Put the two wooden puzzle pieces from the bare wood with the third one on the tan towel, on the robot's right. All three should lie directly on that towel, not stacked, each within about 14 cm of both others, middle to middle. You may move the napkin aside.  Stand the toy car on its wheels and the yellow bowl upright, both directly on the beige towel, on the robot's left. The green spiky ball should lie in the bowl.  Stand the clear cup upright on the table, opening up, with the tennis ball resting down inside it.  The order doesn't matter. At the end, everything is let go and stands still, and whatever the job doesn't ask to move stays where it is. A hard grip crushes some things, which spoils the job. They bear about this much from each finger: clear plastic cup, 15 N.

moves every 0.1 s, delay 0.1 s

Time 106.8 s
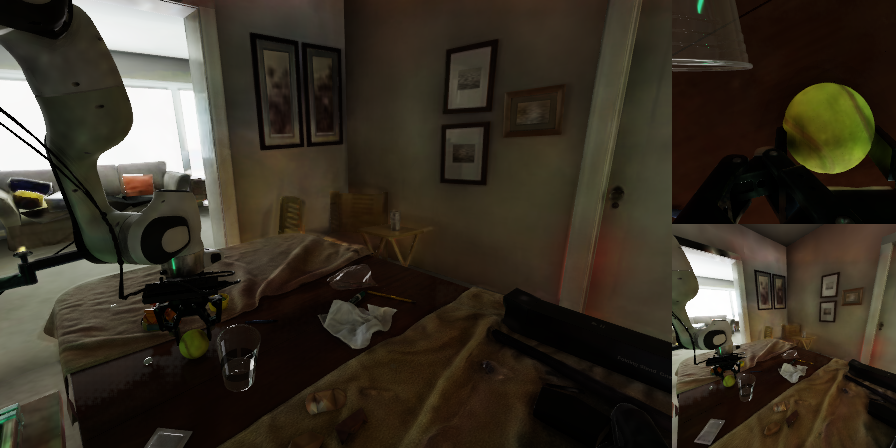C516 R417617414500600500404500472062e401460348

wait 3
R503489502497500499490
R505479504495500498490
R511479505487500496490
R516483507481500495490
R522491508476501494490
R526500510474501493490
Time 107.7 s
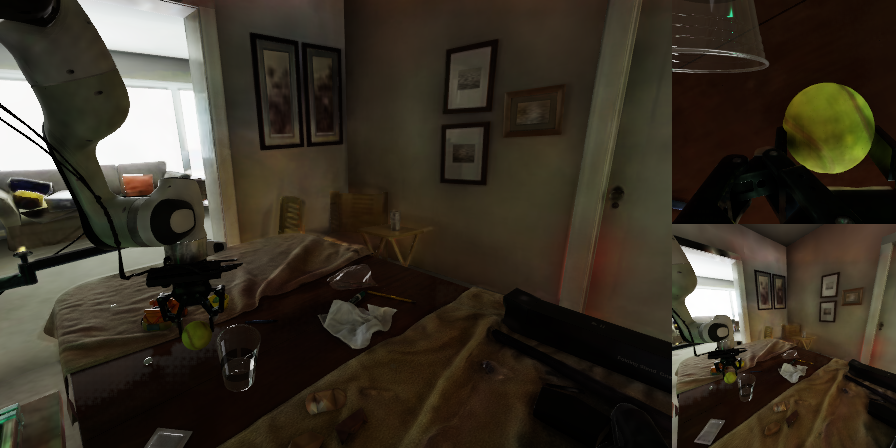C516 R420611414504599489404500472062e399459347

R528508511473501492490
R529514512472500492490
R529517513471500492490
R528518514471500493490
R521517513479500495490
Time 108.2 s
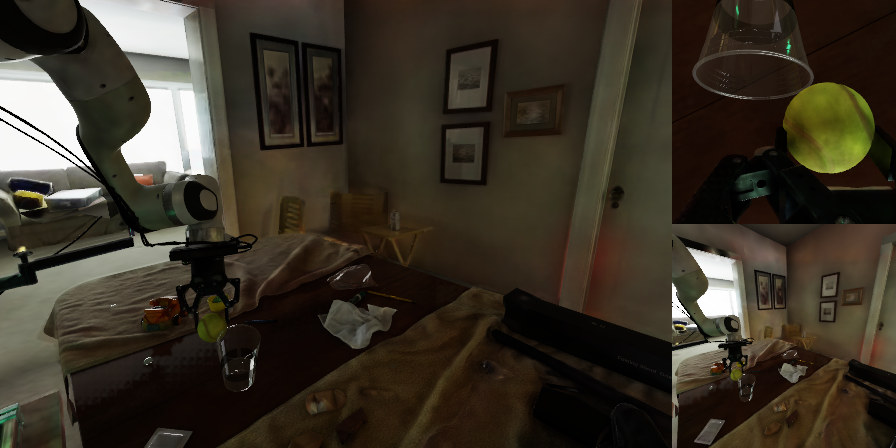C516 R429609415512590459404501472062e399467357

R519516513480500495490
R518514509481500495490
R517511508481501495490
R512510508486501497490
R510511508488500498490
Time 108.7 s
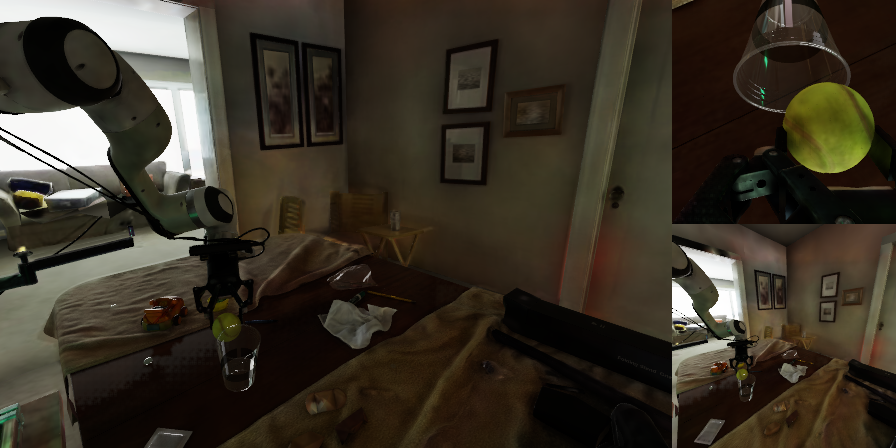C516 R436611418518578440404501473062e399480369

R509510506488500498490
R509509505487500498490
R509509505487500498490
R509510505487500499490
R507510504489500500490
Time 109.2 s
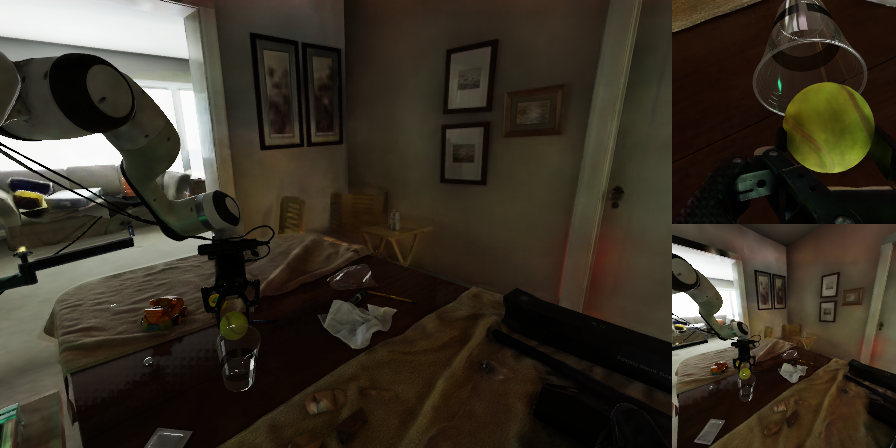C516 R439611419521570432404503473062e399489375

R505510503492499501490
R503509502494499502490
R501508501495499502490
R500506499495499503490
R499506499496499503490
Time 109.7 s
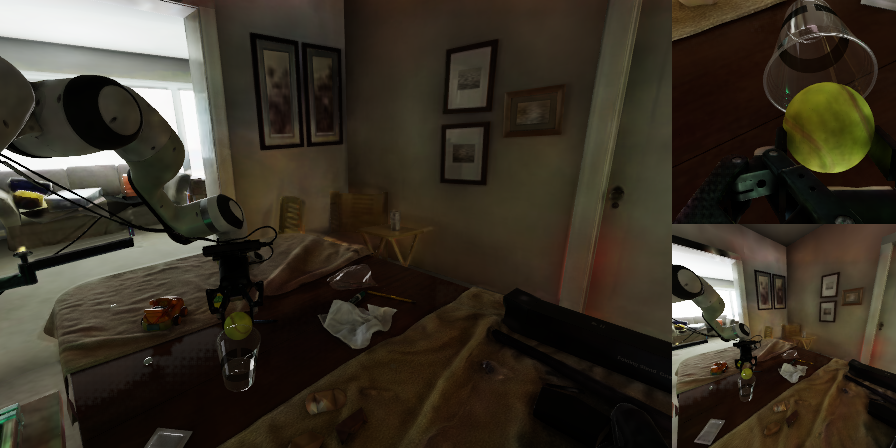C516 R441612420522566428404503474062e399495378

R499507499497499503490
R499506500
R499504500
hold
hold
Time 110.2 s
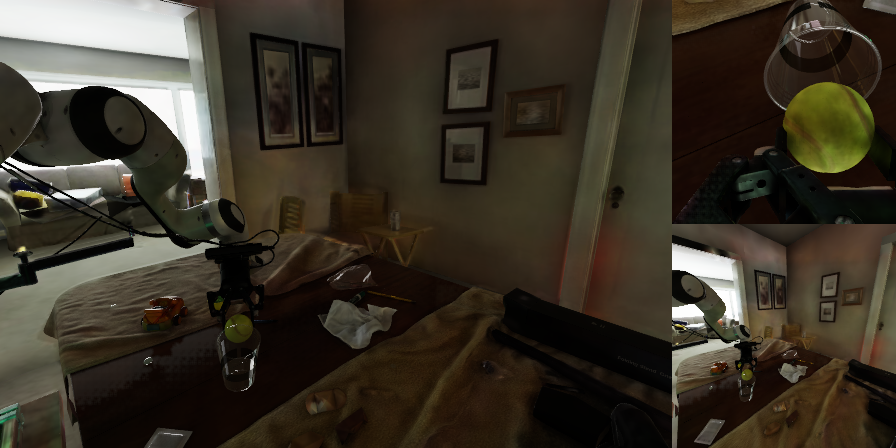C516 R441614420522564426404500472062e399498379

R498498500
R498499499
R498499498
R498499498
R498499498
R498499498
R498499498
R498499499
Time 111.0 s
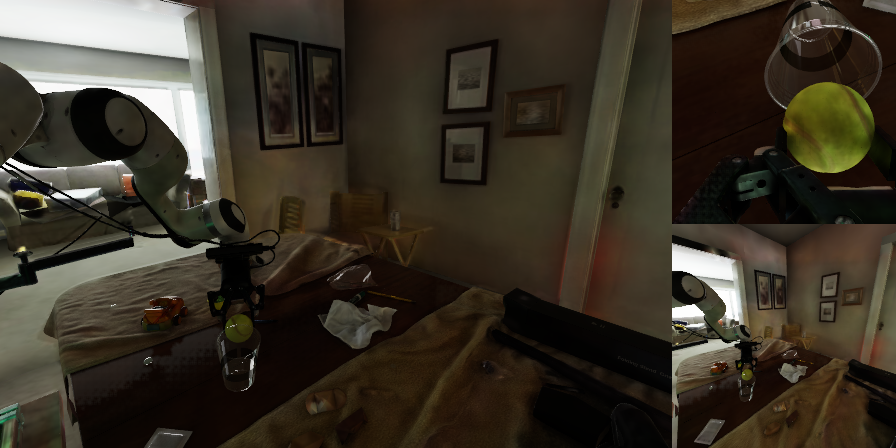C516 R441614420521564426404500472062e400499379

R498499499
R498499499
R499499499
R499499498
hold
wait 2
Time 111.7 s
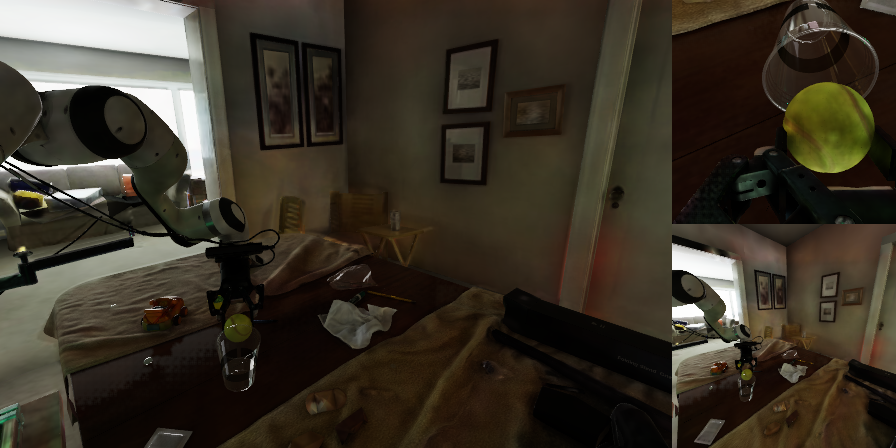C516 R441613420521564426404500473062e400498379

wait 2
R501502501
R501502502
R504504492
R507506485
R509507480
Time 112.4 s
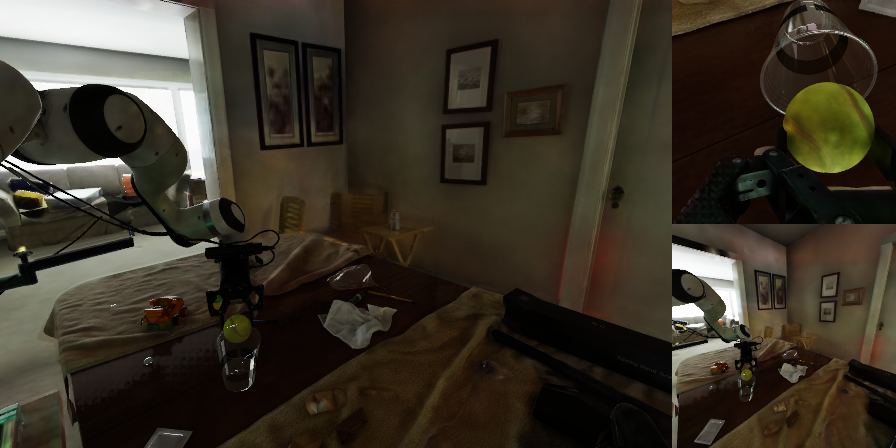C516 R441614419520564426404499473062e400497379

R508505483
R508503485
R508502487
R508501488500498497490
R508501489500498497490
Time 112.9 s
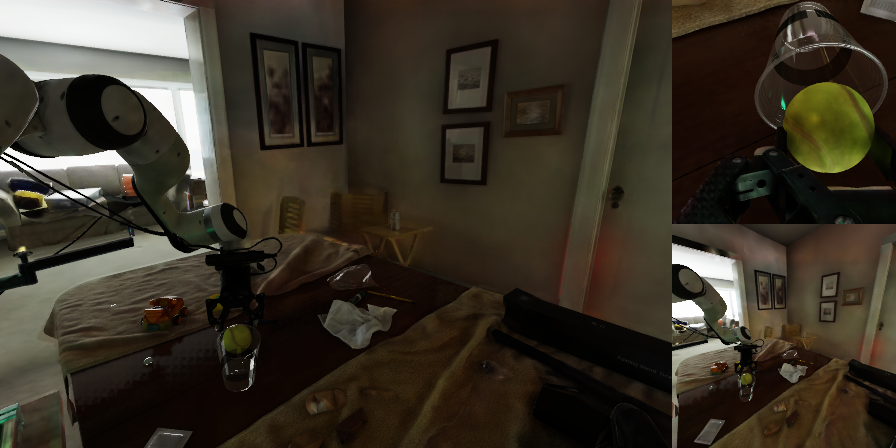C516 R442616413518564426403497474062e401494377

R509501490500498497490
R510501491501499497490
R511501491501499497490
R511500493501499496490
R510499495500498496490
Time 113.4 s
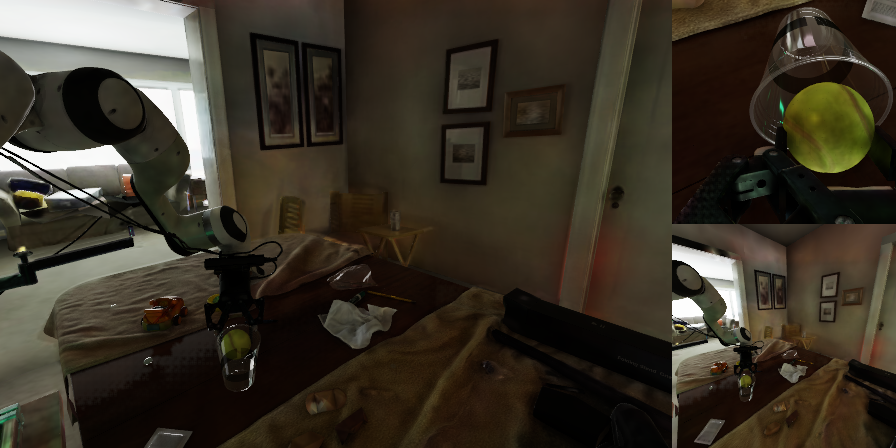C516 R443617409518564426403497474062e402492376

R508499498500498496490
R507499500500498496490
R507499501501498496490
R508499501501498496490
R506499501500499497490
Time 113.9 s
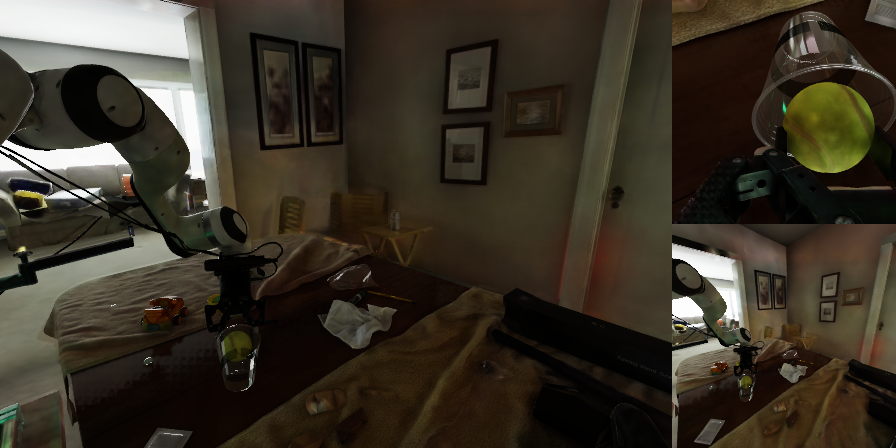C516 R444617408519564426404498474062e402492376

R504499501
R502499501
hold
hold
hold
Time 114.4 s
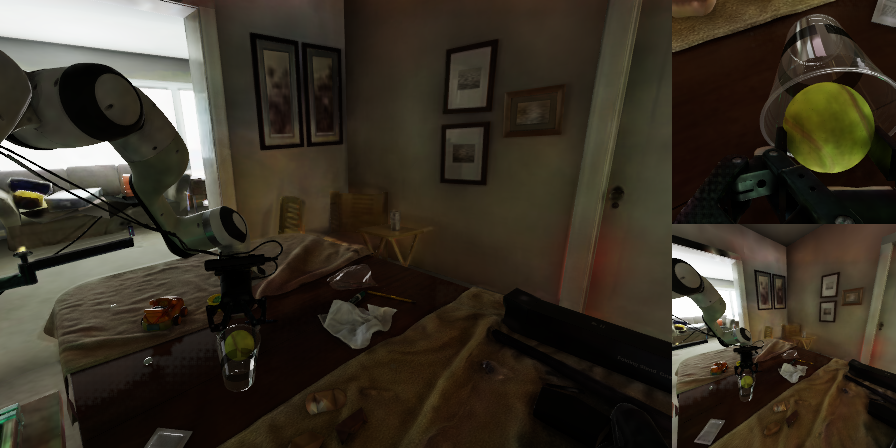C516 R445617408521564426404500473062e401491376

R501501500500500500514
hold
hold
R500501500500500500496
R500501500500500500489
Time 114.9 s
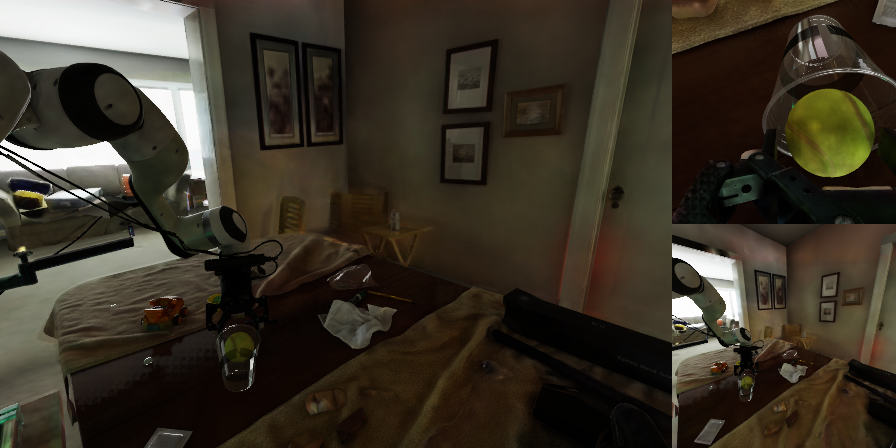C516 R445617408521564426404500473074e401491376

R499501500500500500490
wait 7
R498501507
R496501512
R496501515
R495503517
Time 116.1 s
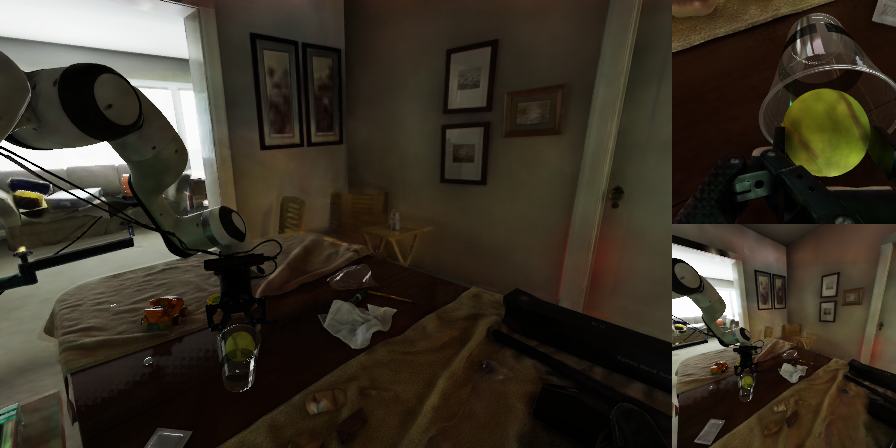C516 R444617409522564426404501472064e401492376

R495504516
R495504514
R495504512
R494503511498502501500
R494503511498502501500
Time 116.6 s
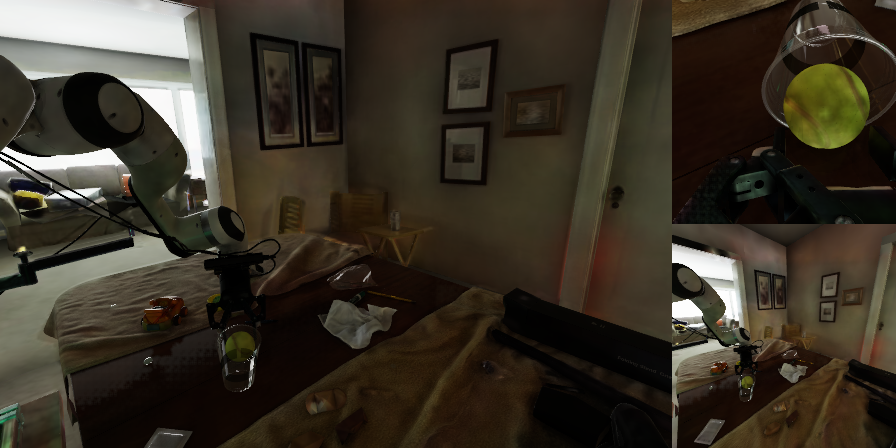C516 R444618414523565428404502471064e400494377

R494502509498502501500
R495500507498502501500
R495499504498503502500
R496499503498503502500
R496499502498503502500
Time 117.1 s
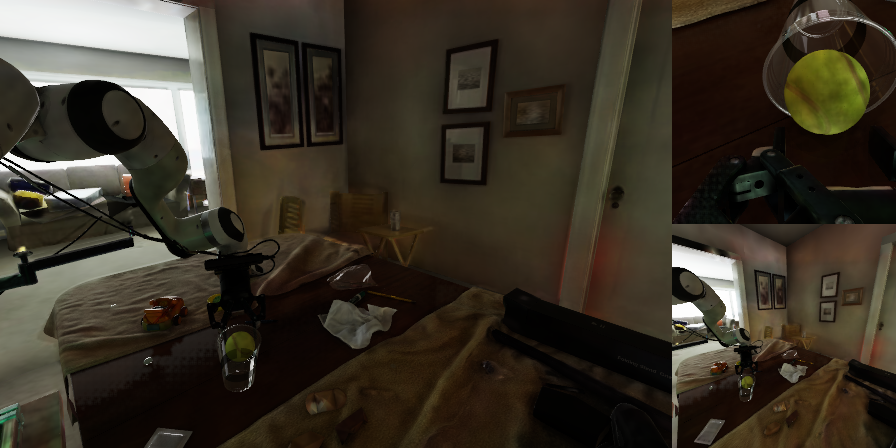C516 R443619416524565428405502470064e400496378

R496499502498503502500
R496500502498502502500
R497501502
R498501501
hold
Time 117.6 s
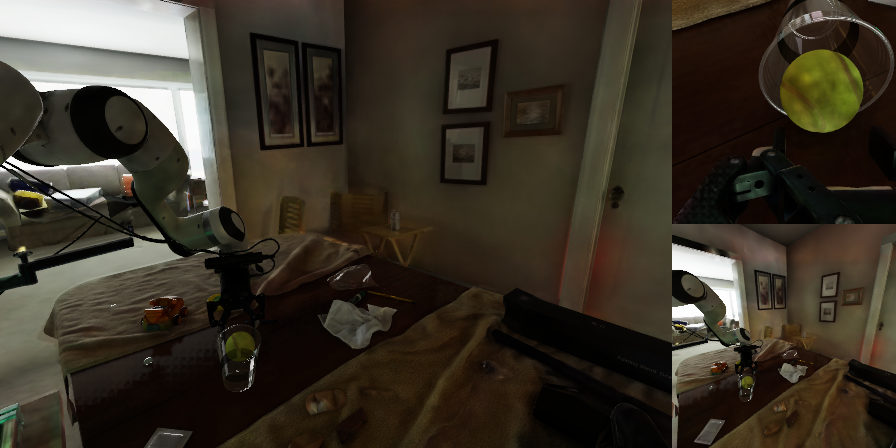C516 R442619416522564426404501472064e400498379

hold
hold
hold
hold
R499499499500500500461
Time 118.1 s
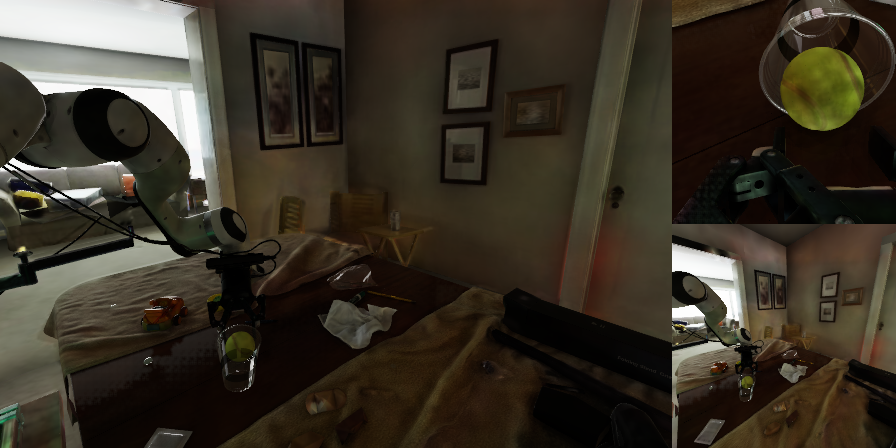C516 R442619416521564426404500473064e401499379

R499499499500500500461
R500499499500500500465
R500499499500500500475
R500499499500500500485
R500499499500500500495
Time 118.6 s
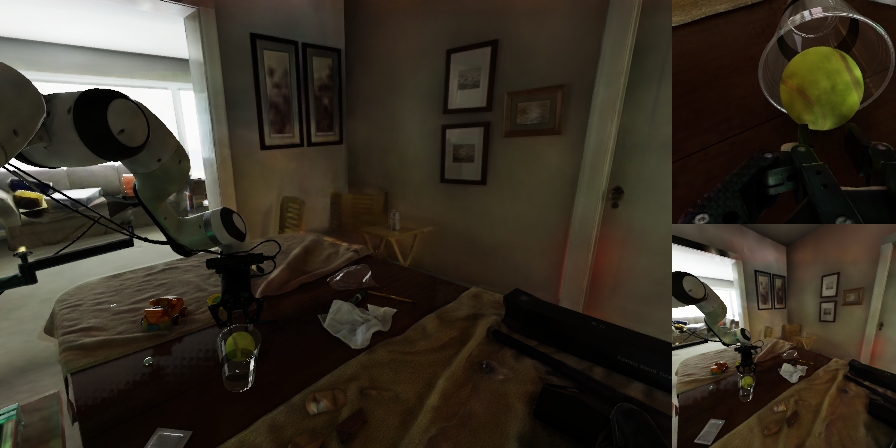C516 R442619416521564426404500473028e401499379

hold
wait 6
R504500487
R508502475500501500500
R510501468
R513500466
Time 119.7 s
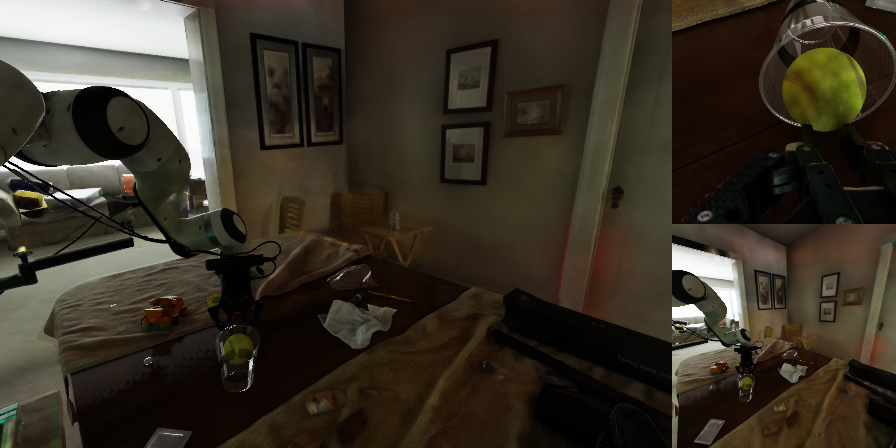C516 R443619412519562424403498474026e401497378

R512496470503499499500
R511492473503499498500
R509486480503498498500
R508483485503497498500
R507478493503497498500
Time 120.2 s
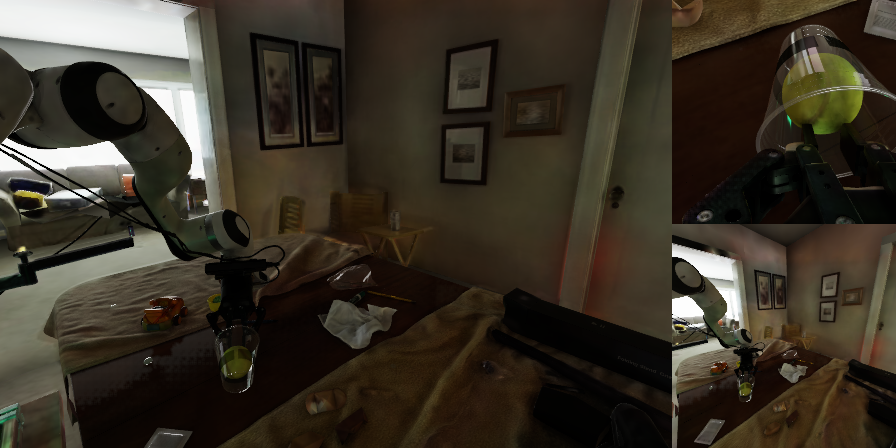C516 R445617403517562424403497477026e403490375

R507474498503496498500
R508477498503496498500
R508481494502496498500
R509484489502497498500
R510486486502497498500
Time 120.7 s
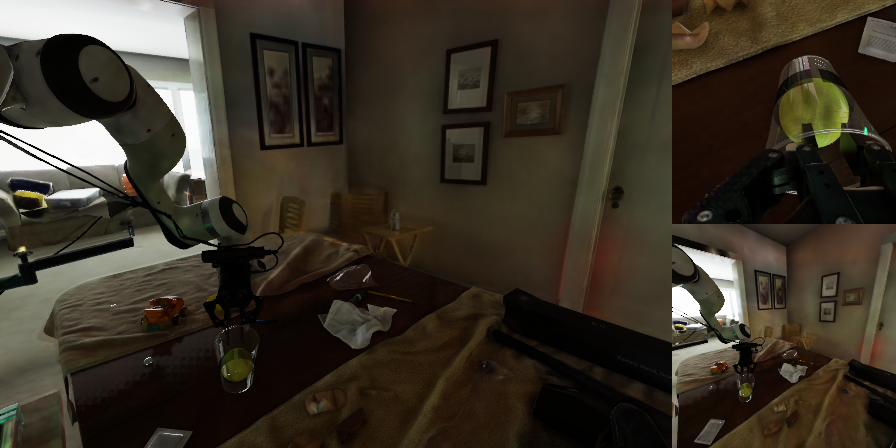C516 R445609401517564425403498476026e402483371

R512486484503497498500
R512486483504497498500
R513487482506497499500
R512488481507497499500
R512489481508496500500
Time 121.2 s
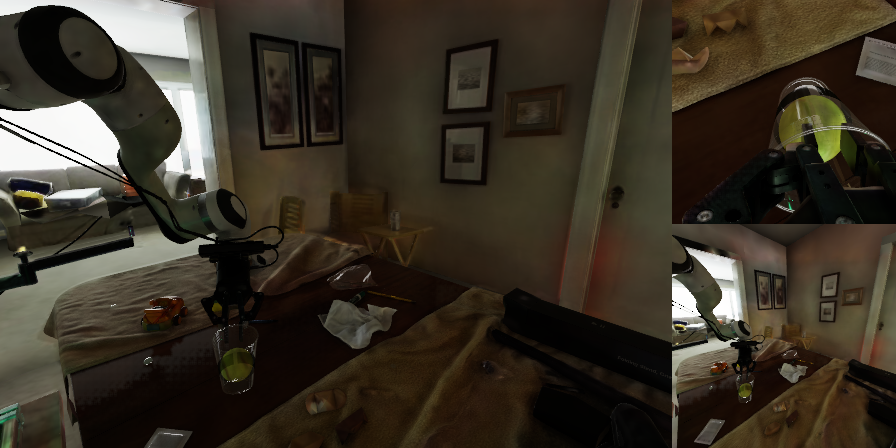C516 R447604395516565426403498477026e402476365

R512489481508496500500
R511491481509496500500
R511492480509497500500
R511494480510497500500
R512495480510496500500
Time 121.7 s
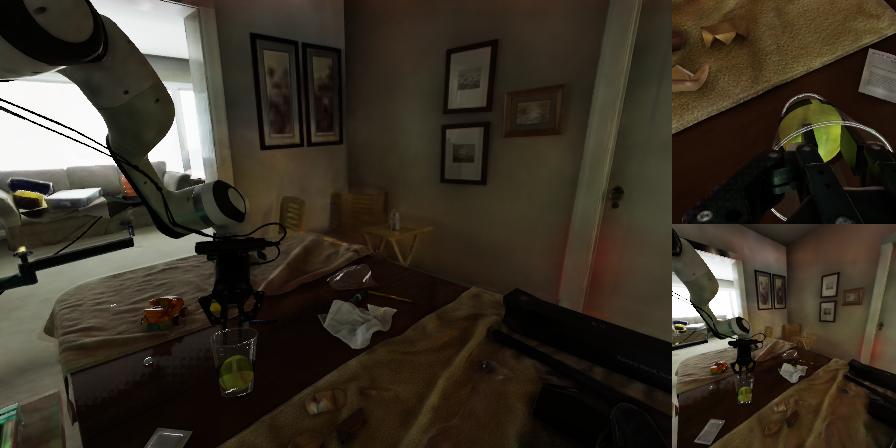C516 R448601389515570430403498477026e403469358

R512496480510496500500
R511497480510496500500
R511498480510497500500
R511499480510497500500
R510499482510497500500
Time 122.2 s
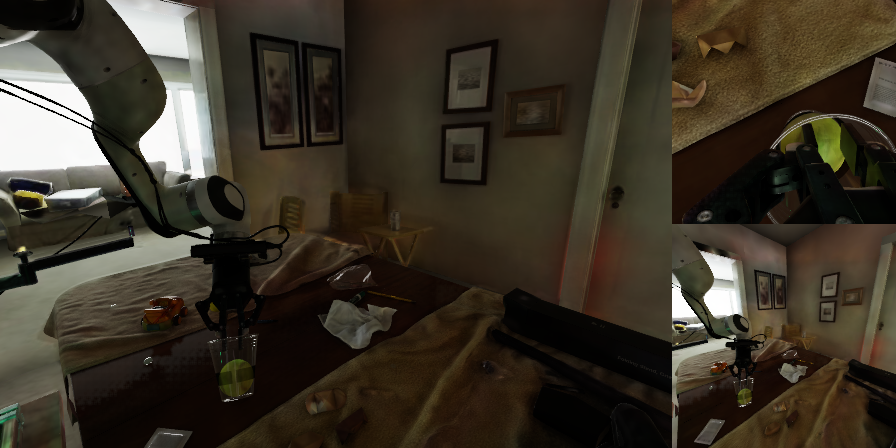C516 R451600381514576437403498477026e403462349

R510499483509496500500
R509498488509496500500
R508497492510496500500
R506489498510497500500
R505481503510497500500
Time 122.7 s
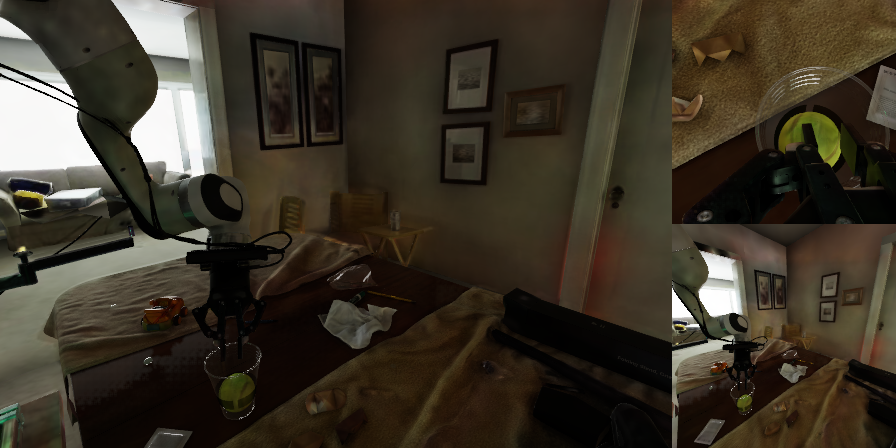C516 R452599375512581443403498476026e403457342

R505465505510497500500
R504453506510497500500
R503461504508498500500
R501473500506498500500
R500487498503499500500
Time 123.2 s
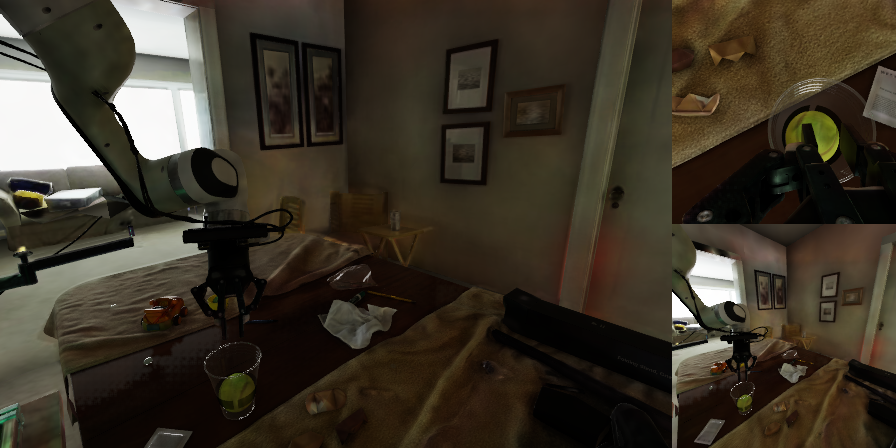C516 R453588377513586451403500474026e400452332

R500497498
R501500499
hold
R502500501
R502500501
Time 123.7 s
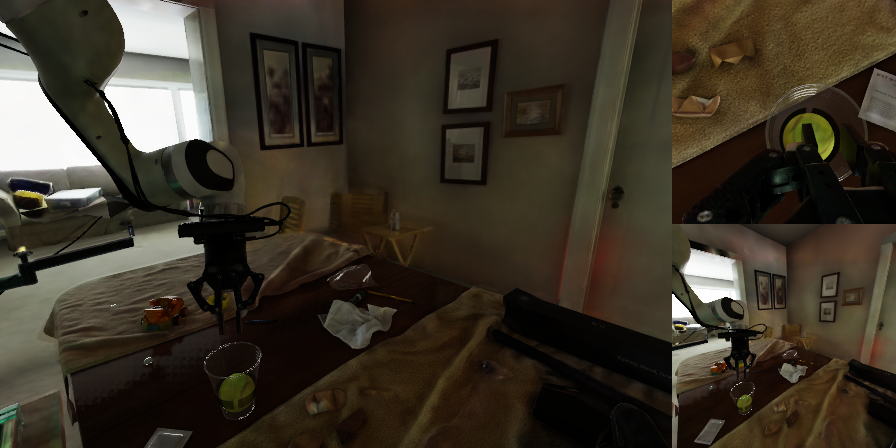C516 R453586376513587452403500474026e399450328

R502500502
R502500502
R501500502
R501500502
R501500503
R501500503
R501500502
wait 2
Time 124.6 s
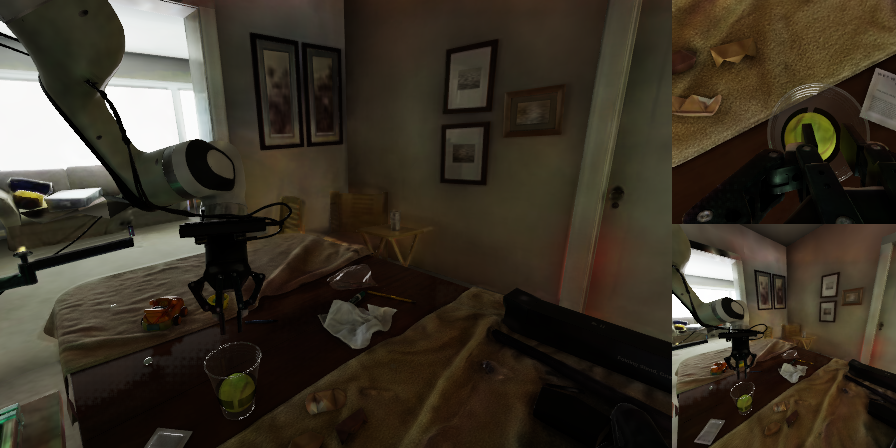C516 R453586376513587453403500474026e399450328

hold
R501483500500500500540
R501466500500500500540
R497451496500500500540
R492442490499500500540
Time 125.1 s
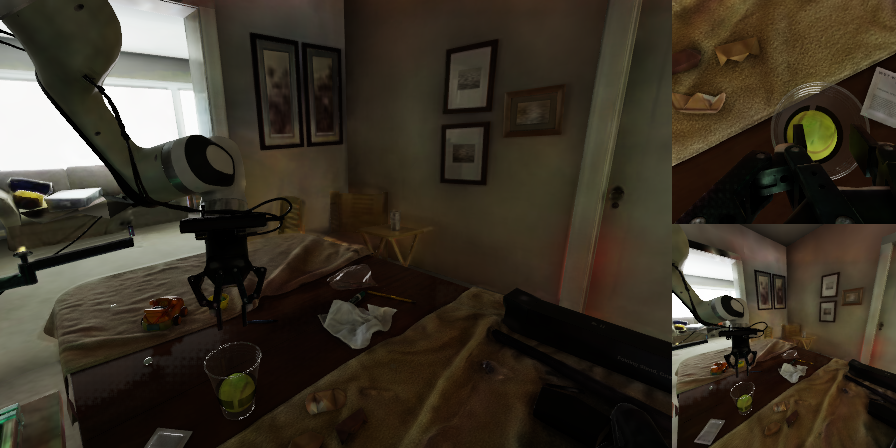C516 R454583377513588454404501473043e398450325

R486440484499500501540
R481441480499500501532
R483459482499501501523
R485476486498501501513
R488492489
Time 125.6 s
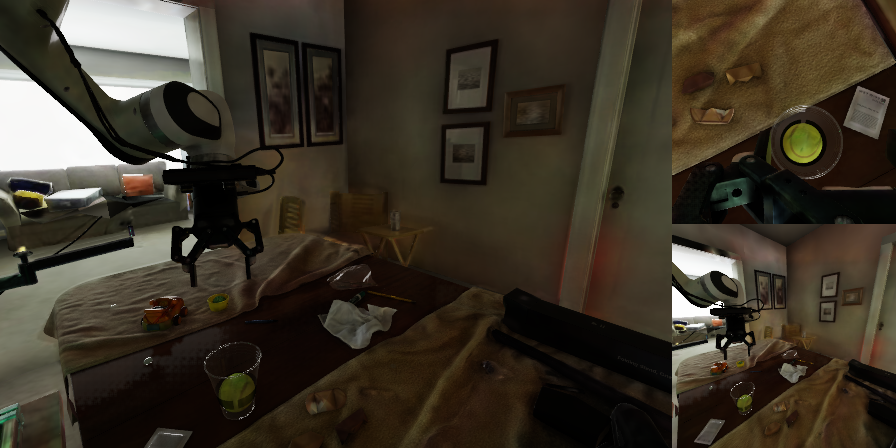C516 R452563374514588455404502473087e393446312

R490499492497501501500
R492502494497501501500
R493501495497501501500
R494500496
R496500498
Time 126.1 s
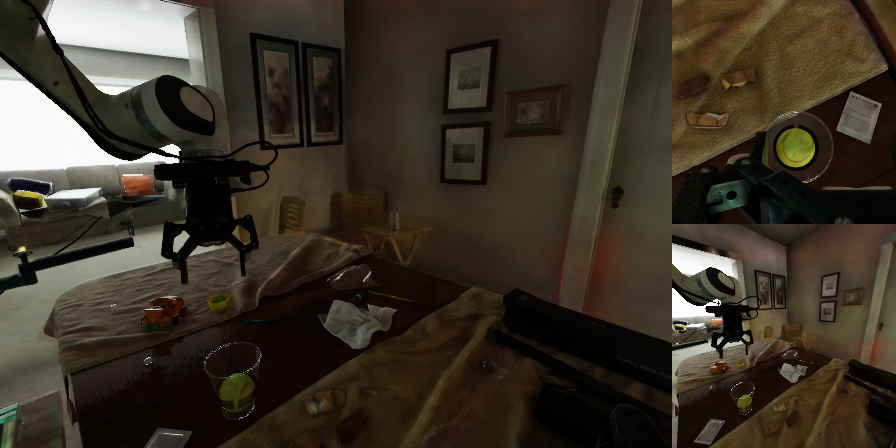C516 R450562372514588454404501472089e392446309

hold
hold
hold
hold
hold
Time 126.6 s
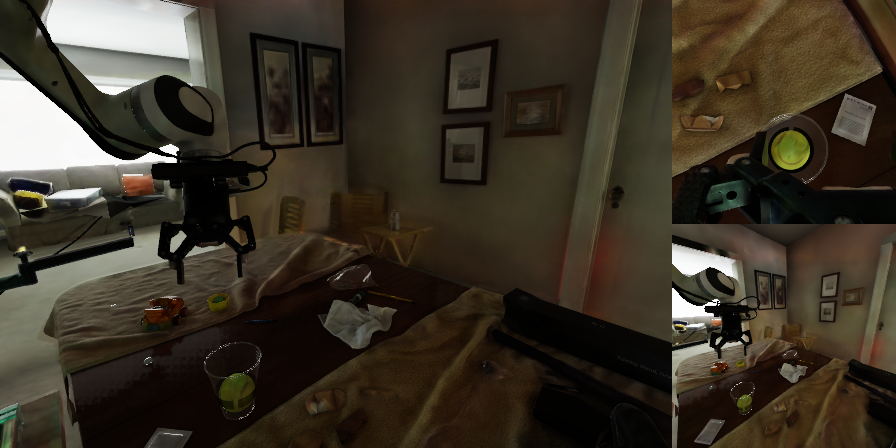C516 R449562371513587453404500473089e392446309

hold
hold
hold
hold
hold
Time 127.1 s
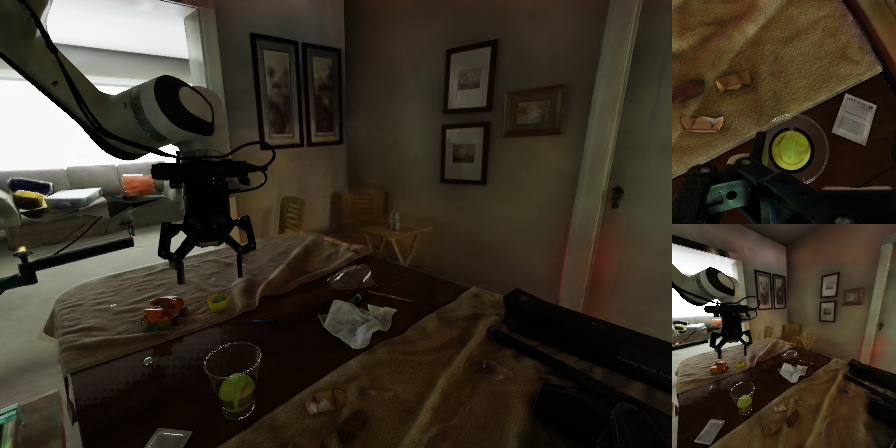C516 R449562371513587453404500474089e392446309

hold
hold
hold
hold
hold
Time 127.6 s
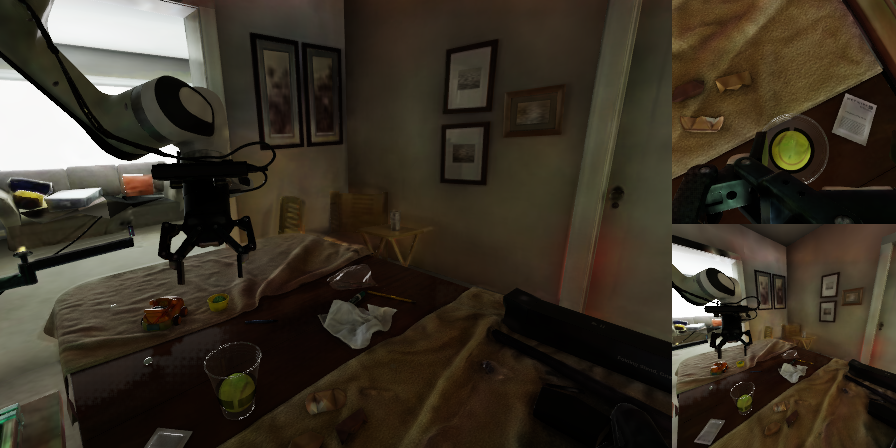C516 R449563371513587453404500474089e392446309

hold
hold
hold
hold
hold
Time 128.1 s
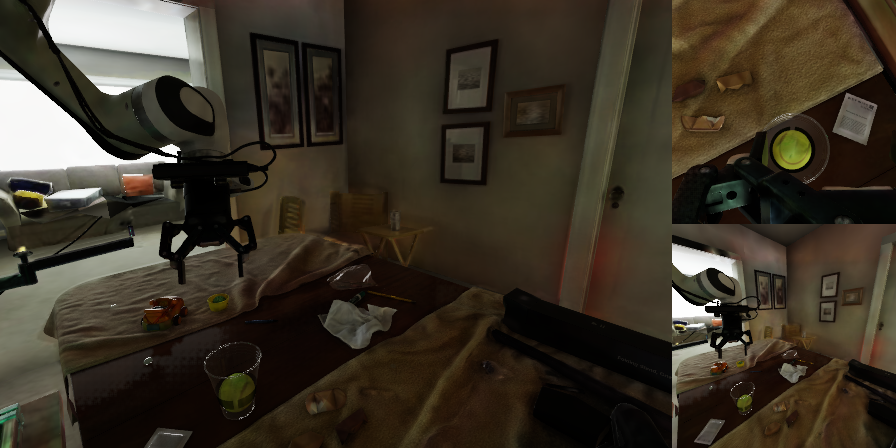C516 R449562372513587453404500474089e392446310

done
